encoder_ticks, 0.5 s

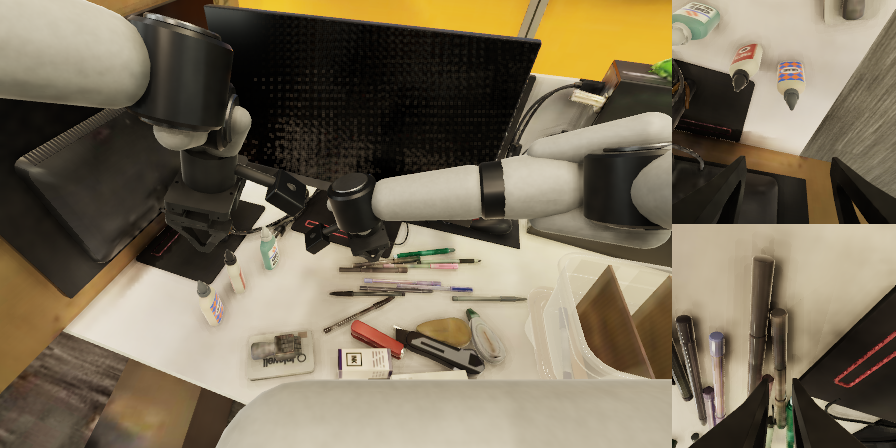R joints -61 11 -84 -91 -24 69 -76, 468 -14 31, 5 -25 -97, 99 14 2, 14. L joints -116 59 -108 -123 18 47 -64, 360 224 219, 1 26 -97, -100 3 0, 55. Torso joints 560. Base. Camera 61 60 538, 69 0 -72, 0 -100 0
1359,2176,1094,1014,1778,2838,1182,14,733,2714,819,653,2256,2587,1316,55,560,0,0,2048

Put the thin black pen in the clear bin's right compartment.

1383,2166,1096,1040,1776,2838,1197,14,733,2714,819,653,2256,2587,1316,56,560,0,0,2048
